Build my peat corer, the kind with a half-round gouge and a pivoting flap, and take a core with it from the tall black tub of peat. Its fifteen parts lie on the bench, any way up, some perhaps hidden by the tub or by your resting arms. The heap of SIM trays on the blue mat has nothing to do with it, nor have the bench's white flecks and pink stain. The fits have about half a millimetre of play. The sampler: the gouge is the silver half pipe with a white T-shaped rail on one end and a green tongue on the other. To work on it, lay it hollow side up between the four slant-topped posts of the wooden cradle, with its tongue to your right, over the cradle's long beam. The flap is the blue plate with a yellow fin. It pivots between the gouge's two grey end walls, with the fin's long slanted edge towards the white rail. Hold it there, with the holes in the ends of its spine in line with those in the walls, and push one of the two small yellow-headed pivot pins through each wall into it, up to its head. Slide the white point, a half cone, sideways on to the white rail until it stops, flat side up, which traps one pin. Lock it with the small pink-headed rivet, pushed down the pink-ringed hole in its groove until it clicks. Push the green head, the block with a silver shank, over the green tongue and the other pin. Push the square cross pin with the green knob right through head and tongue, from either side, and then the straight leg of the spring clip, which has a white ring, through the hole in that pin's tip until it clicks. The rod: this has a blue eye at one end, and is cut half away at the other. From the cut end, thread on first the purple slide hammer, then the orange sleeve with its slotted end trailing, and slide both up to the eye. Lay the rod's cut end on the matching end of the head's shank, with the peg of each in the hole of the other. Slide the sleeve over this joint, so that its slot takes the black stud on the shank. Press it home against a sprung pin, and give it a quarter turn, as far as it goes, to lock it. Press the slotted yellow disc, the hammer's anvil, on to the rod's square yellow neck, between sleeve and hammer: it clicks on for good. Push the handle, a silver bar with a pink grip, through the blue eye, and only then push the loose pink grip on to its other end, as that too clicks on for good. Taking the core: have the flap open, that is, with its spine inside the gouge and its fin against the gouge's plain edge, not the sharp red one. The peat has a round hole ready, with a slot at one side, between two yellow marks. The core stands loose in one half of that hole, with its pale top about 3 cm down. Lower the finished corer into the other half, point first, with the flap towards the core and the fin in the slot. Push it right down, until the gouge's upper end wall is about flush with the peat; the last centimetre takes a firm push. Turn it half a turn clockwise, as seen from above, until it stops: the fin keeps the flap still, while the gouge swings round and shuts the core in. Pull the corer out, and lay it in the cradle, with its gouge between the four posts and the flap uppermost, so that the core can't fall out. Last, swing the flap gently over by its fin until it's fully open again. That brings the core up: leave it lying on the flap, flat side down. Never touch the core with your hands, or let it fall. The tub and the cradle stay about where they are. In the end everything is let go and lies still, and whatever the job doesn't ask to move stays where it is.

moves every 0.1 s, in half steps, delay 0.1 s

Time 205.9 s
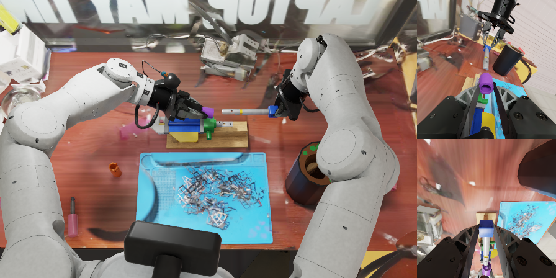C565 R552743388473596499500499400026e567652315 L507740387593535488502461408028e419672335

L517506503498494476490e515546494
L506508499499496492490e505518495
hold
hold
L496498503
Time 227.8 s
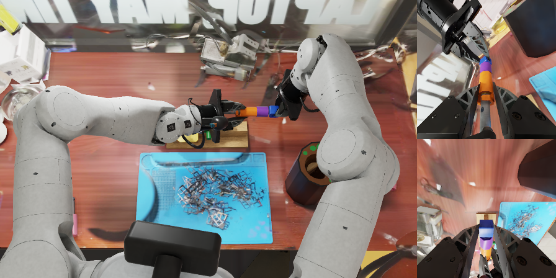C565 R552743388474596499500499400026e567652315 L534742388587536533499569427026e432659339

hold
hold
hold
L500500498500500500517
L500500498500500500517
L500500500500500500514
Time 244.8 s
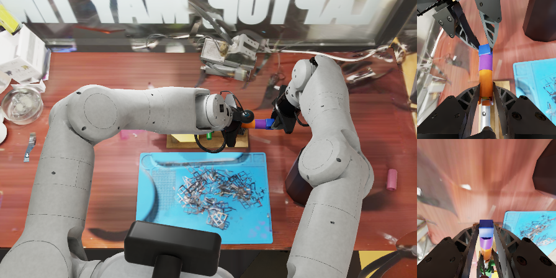C565 R552763388472596499501499400026e563668317 L534761388548585523501525403026e449658339

L494504503468498501490
L492504501472498500490
L490504502486498500490
L490504504
L490504502
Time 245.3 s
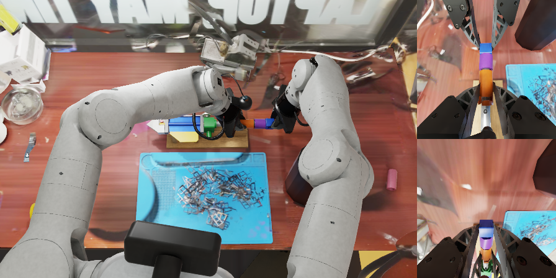C565 R552763388472596499501499400026e563667317 L533761388548588506502506400026e451661338

L488504502
L486504502
L486504502
L486504502
L484504502
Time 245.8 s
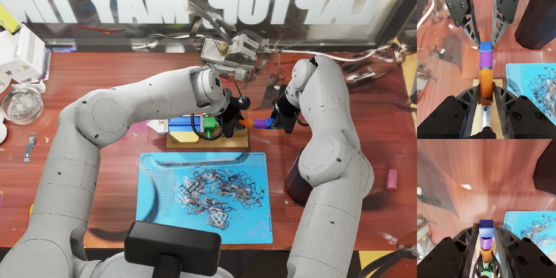C565 R552763388472596499501499400026e563667317 L532761388548587506502506400026e450661339

L484504502
L484504502
L484502502
L486502502
L486504502
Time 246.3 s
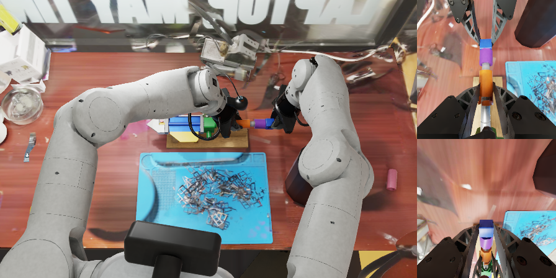C565 R552763388472596499501499400026e563667317 L530761387548587506502506400026e449660339

L486504502
L484502502
L484502502
L486504502
L488504502
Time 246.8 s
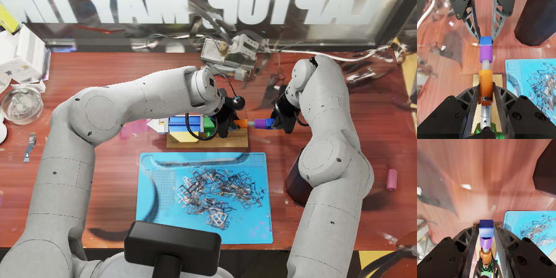C565 R552763388472596499501499400026e563667317 L528761387548587506502506400026e447660339

L486502502
L484502502
L484502502
L486502502
L486502502
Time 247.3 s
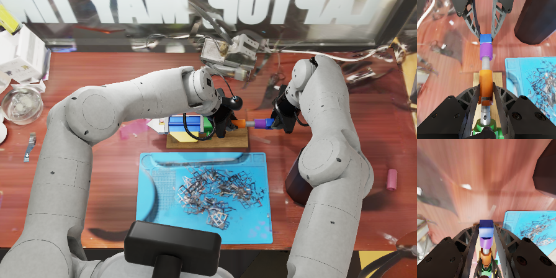C565 R552763388472596499501499400026e563667317 L526761387548588506502506400026e446659339

L488504502
L488504502
L486502502
L484502502
L486504502
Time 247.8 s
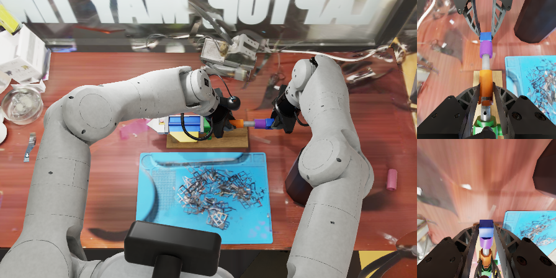C565 R552763388472596499501499400026e563667317 L525761387548587506502506400026e445659339

L486504502
L486502502
L486502502
L486502502
L484504502
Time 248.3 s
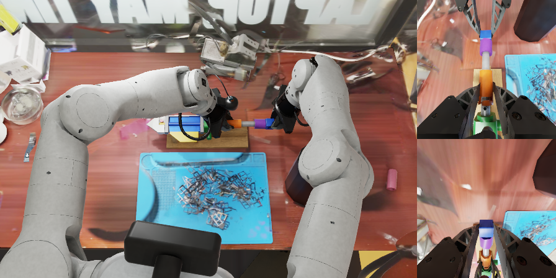C565 R552763388472596499501499400026e563667317 L523761387548587506502506400026e444658339

L484504502
L482504503
L482504503
L484504502
L486506502
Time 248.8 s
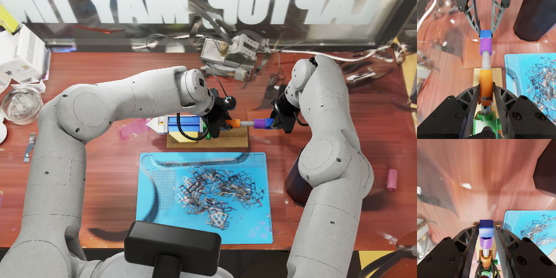C565 R552762388471596499501499400026e563667317 L522761387549587506502506400026e442658339

L486506502
L486506502
L486506502
L486506502
L486506502
L486506502
L484504502
L482504501
R504500499 L480504501
R506500499 L478504503
R508500501 L478504503
R510500500 L478504503
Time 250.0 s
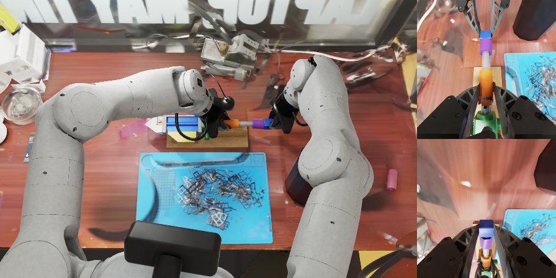C565 R550762388471596499501499400026e563667317 L521761387549587506502506400026e442657339

R512500500 L476504504499498506490
R514502500 L476504504
R516500501 L479504505
R518500501 L481504505
R518502501 L481504505
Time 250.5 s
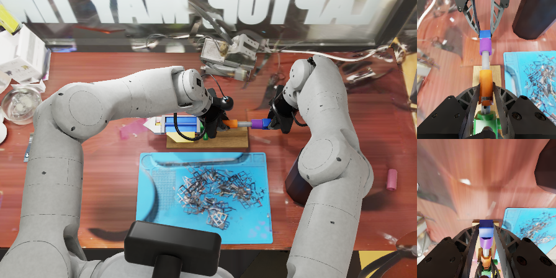C565 R549762387470595499502499400026e563667317 L520760387548588506501506400026e441656339

R518502501 L481506507
R518502501 L483506507
R518502501 L483506507
R520502501 L483506505
R520502501 L483506505
R520502501 L479504505
R520500501 L477504506
R520500501 L474504504
R521502503 L474504504
R523502503 L472504504
R525502502501504496490 L472504504
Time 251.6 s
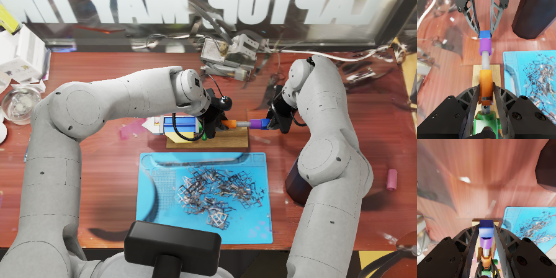C565 R548762387469595498502499400026e563667317 L519760386548587506502506400026e440656339

R527502502501504494490 L472504504501498506490
R531502503501504494490 L472504504501496506490
R533502503501504494490 L475504506499496506490
R533502503501504494490 L475504506
R533502503501504494490 L477506506
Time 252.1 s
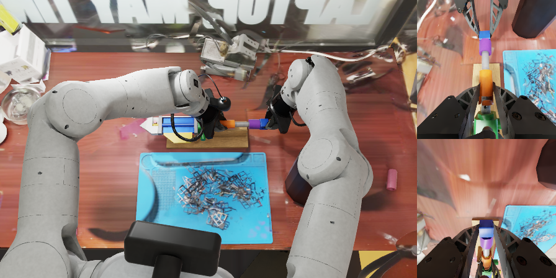C565 R547762387469595498502499400026e563667317 L518760386547588506502506400026e439655339

R535502503501504494490 L477506506
R535502503501504494490 L477506506
R535502503501504494490 L477506506
R535502503501504494490 L477506508
R535502503501504494490 L477506508
R535502503501504492490 L485508506501498504490
R535502503501504492490 L493508507
R535502503501504494490 L495508507
R531502501501504494490 L497506507500500502490
R528502500501504494490 L499506506
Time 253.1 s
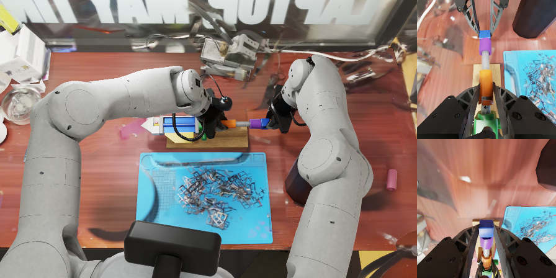C565 R549762388470595499502499400026e563667317 L519760387547588507502506400026e440656339

R524502500 L499506506
R520502501 L499506504
R518502499 L498506502
R516502500 L500504502
R514502500 L503504504
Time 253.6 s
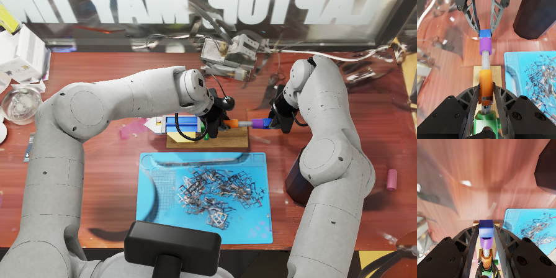C565 R550762388471596500501500400026e563667316 L521761387547588507502507400026e442657339

R512502500 L502504502
R508502499 L502504502
R506502497
R504500497 L502502500500500498490
L502502500
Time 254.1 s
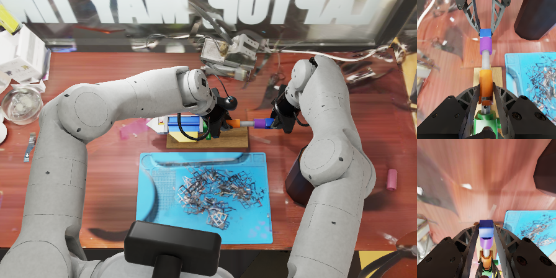C565 R552762388472596500500500400026e564667316 L523761387547588507502507400026e444657339

L502502502
L504502501
L506502501
L506502501
L504502501
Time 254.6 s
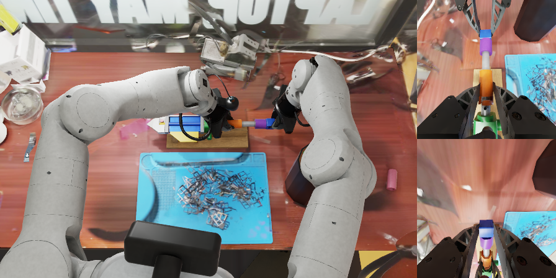C565 R553762388473596500500500400026e564666316 L524761387548588507502506400026e444657339

R494500499 L502502502514500500490
R494500499 L503502504526500500490
R491500497 L500500500533502501490
R492502499 L494500501535502503490
R492502499 L492500501535500503490
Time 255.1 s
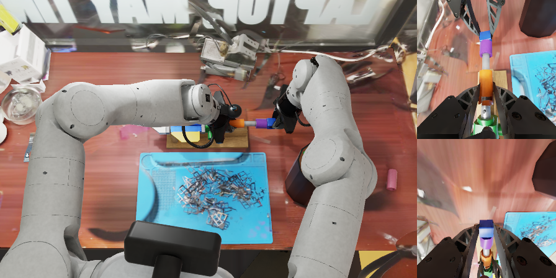C565 R553762388473596500500500400026e564666316 L526761388548584526501529404026e442656339

R494500499 L492500501535500501490
R494500499 L492500501535502501490
L492502501535502501490
L494502503535500503490
L494502501535500503490
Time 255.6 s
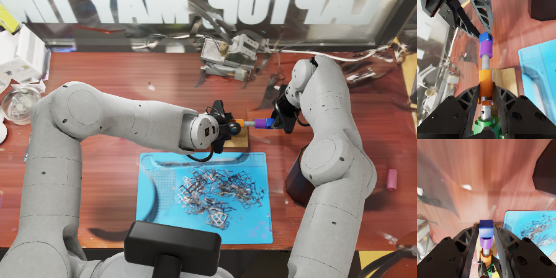C565 R552762388472596500500500400026e564666316 L525761389548571552500559419026e441656339

L496502501536502500490
L496504501536502500490
L498504500521500503490
L498504498
hold
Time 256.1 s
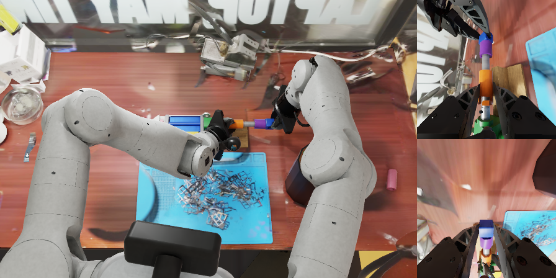C565 R552763388472596500500500400026e564666316 L525761389548558566499575434026e444660339

L496502501
L496502501
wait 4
L492500501
L488500502
L488500502
L488500500
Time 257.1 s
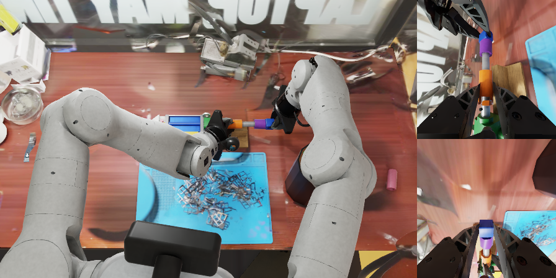C565 R552763388472596500500500400026e564666316 L524760389547558566499575434026e443660339

L488500500
L488500500
L490500502
L492500501
L492500499
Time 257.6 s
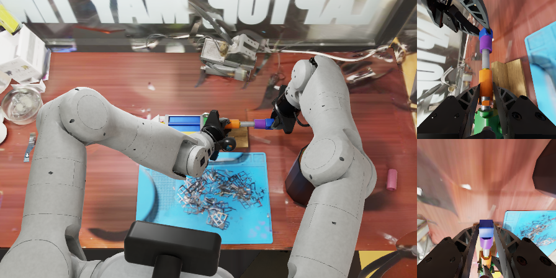C565 R552763388472596500500500400026e564666316 L521760389547558566499576434026e442659339

L490500500
L490500500
L494500501
L494500501
L492500499
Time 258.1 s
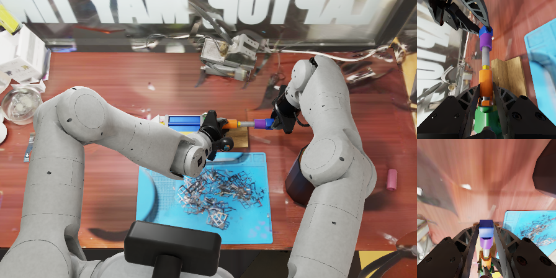C565 R552763388472596500500500400026e564666316 L520760389547558566499576435026e441659339

L490500500
L490500500
L492500499
R506502501 L494502501
R506502501 L496502501
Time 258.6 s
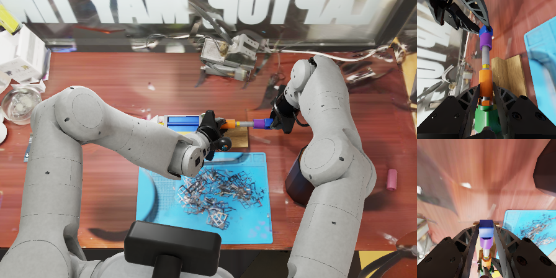C565 R551762388472596499501500400026e564666316 L519760388548558566499576435026e439658339

R506500501 L496502501
R506500501 L496502501
R506500501 L496502501
R506500501 L496502501
R506500501 L496502501
R506500501 L496502501
R506500501 L496502501486500500490
R506500501 L496504499469500499490
R504500501 L494502499464498500490
R504500501 L494502499464498502490
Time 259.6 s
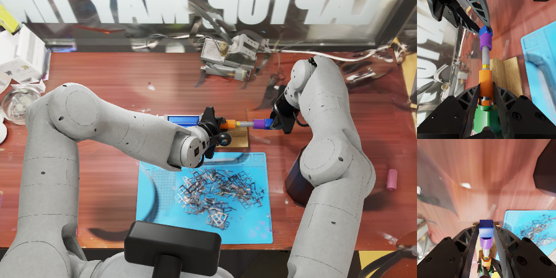C565 R551763387472596499501499400026e563667316 L519761388548568555499563423026e438655339

R504498501 L494502499466498501490
R504498501 L494502499465498499490
R504500501 L496502499464498500490
R506500501 L496502499464498502490
R506500501 L496502499466498501490
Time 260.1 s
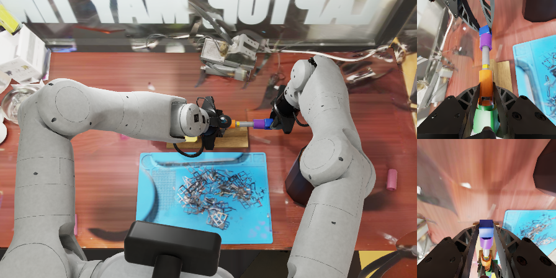C565 R551763387472596499501499400026e563667316 L519761388548582531501535406026e437653339

R506500501 L496502499466498501490
R506500501 L496504499464500502490
R506500501 L498504498464500500490
R508500501 L498504498465498499490
R508500501 L498504498466498501490
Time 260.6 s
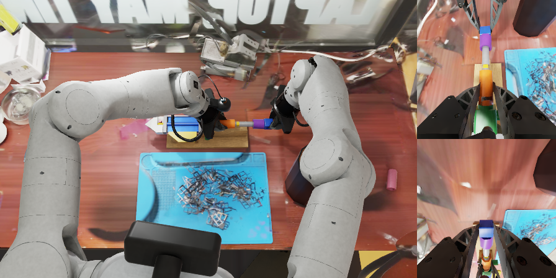C565 R551762388471596499501500400026e563667316 L519761387548588503501503400026e442657339

R508500501 L498504498466500501490
R508500501 L498504498466500501490
R508500501 L498506498480498501490
R508502501 L498506500
R506500501 L496504499
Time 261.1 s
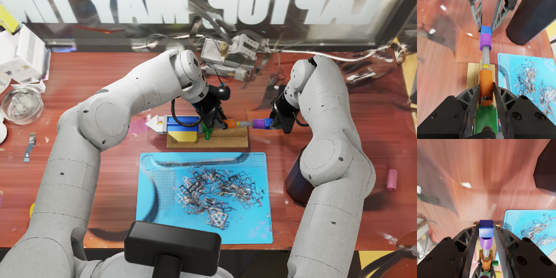C565 R551762388472596500500500400026e563667316 L519761387548586485502481402026e449665338

R506500499 L496502499
R506500499 L496502499
R506500499 L496502499
R506500499 L496502499
R506500499 L496502499
R506500499 L496502499498502502514
R506500499 L496502499498502502512
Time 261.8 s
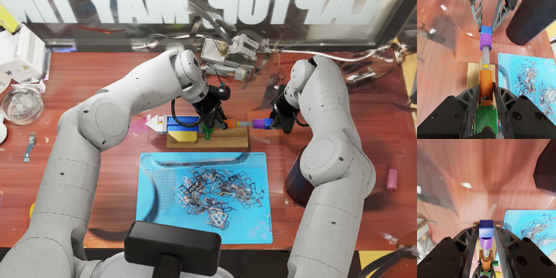C565 R551762388472596500500500400026e564666316 L519761387548586484502481402027e449666338

R506500499 L498504498500500500509
L502500500
L500496502
L500496502
L502498502516500500500
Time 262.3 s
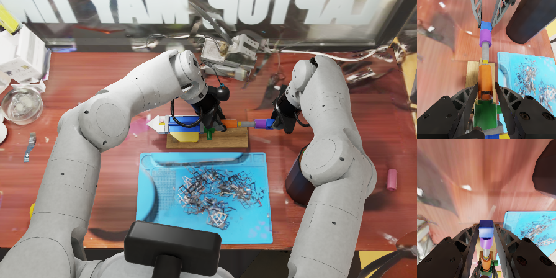C565 R552763388472596500500500400026e564666316 L518761386548586484502481402037e448664339

L505496503530500499500
L502490498532502499500
L500492500535502501500
L498496498535502501500
L497496496535502501500
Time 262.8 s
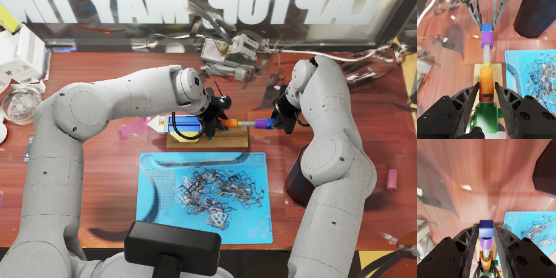C565 R552762388472596500500500400026e564666316 L519761388548587511502512401037e440656339

L495498497535502501500
L497498496533502501500
L497500496533502501500
L497500496535502501500
L497502494533502501500
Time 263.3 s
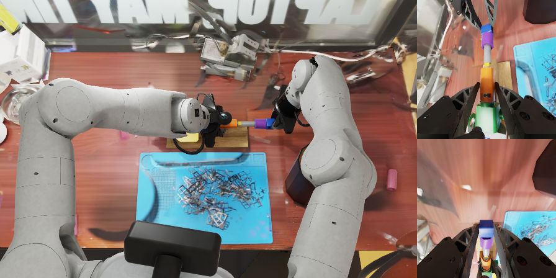C565 R552762388472596500500500400026e564666316 L519760389548579539501544410037e437652339

L497502492533502501500
L499506492518500501500
L498508490
hold
hold
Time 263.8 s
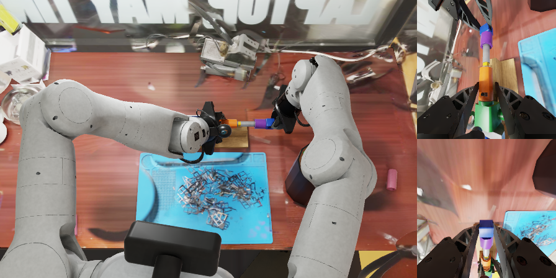C565 R552762388472596500500500400026e564666316 L518760388547573550501556417037e437653339

L500502498500500500463
L500502498500500500463
L500502498500500500475
L500502498500500500474
L500502498498500500474
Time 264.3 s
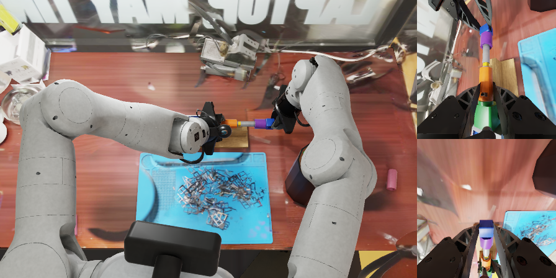C565 R552762388472596500500500400026e564666316 L519760388547572550501557418026e437653339

hold
hold
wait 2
L500500500490500500490
L500500500478500499490
L500500500476500500490
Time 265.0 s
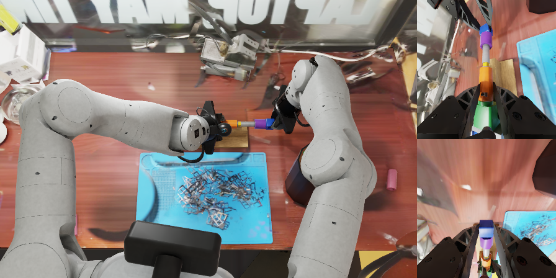C565 R552763388472596500500500400026e564666316 L519760388547575546501552414026e437652339

L500500500476500500490
L500500500476500500490
L500500500476500500490
L500500500476500500490
L500502500476498500490
